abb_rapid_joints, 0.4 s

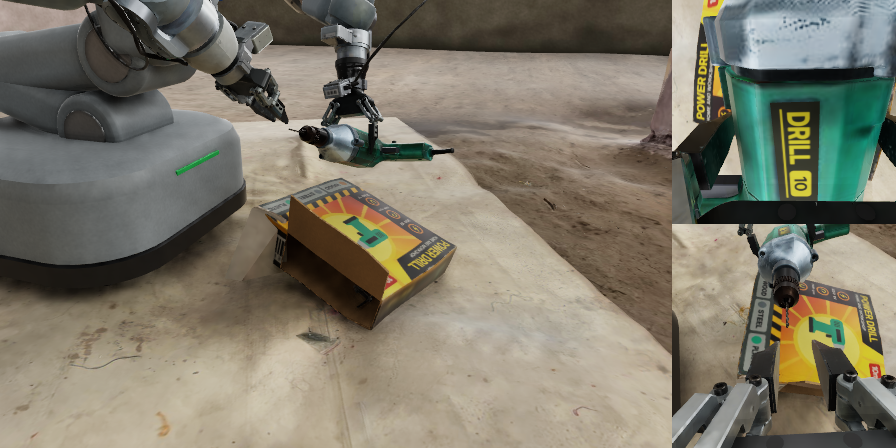R joints -92 25 31 126 25 -20 -46, 281 -128 353, 20 71 -68, 97 -26 1, 26. L joints 37 -36 26 -115 12 31 56, 340 94 237, 12 -39 -91, -96 18 -20, 89. Camera 627 -885 532, -28 87 -41, 95 31 0
T_ROB_R: MoveAbsJ [-91.6,24.9,30.9,126.4,25.0,-20.5,-45.6], vmax, fine, tool0;
T_ROB_R: g_MoveTo 25.6;
T_ROB_L: MoveAbsJ [37.2,-36.1,25.9,-114.7,12.0,31.2,56.0], vmax, fine, tool0;
T_ROB_L: g_MoveTo 88.8;

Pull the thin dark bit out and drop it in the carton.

T_ROB_R: MoveAbsJ [-83.5,30.2,19.7,125.2,20.6,-22.7,-43.5], vmax, fine, tool0;
T_ROB_R: g_MoveTo 18.3;
T_ROB_L: MoveAbsJ [36.9,-35.8,25.3,-115.1,12.1,30.8,55.3], vmax, fine, tool0;
T_ROB_L: g_MoveTo 49.9;
